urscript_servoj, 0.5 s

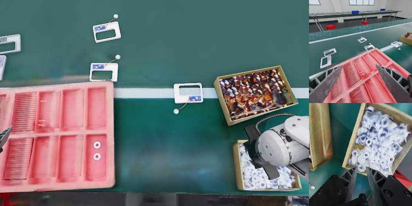R joints -15 0 -23 -132 166 -25 -61, 203 -287 76, -2 -1 -100, -93 -36 2, 20. L joints 12 41 25 -121 -61 -4 -27, 262 386 196, 75 -35 -56, -41 -91 1, 83. Camera 119 -15 831, 30 0 -95, 1 -100 0
servoj([-0.2627, -0.0075, -0.3989, -2.3052, 2.9056, -0.4299, -1.0615]) # right
rq_move(194) # right
servoj([0.2078, 0.7208, 0.4443, -2.1140, -1.0569, -0.0659, -0.4778]) # left
rq_move(0) # left

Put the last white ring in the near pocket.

servoj([-0.2258, -0.4264, -0.3610, -2.3750, 2.7993, -0.4173, -1.2241]) # right
rq_move(253) # right
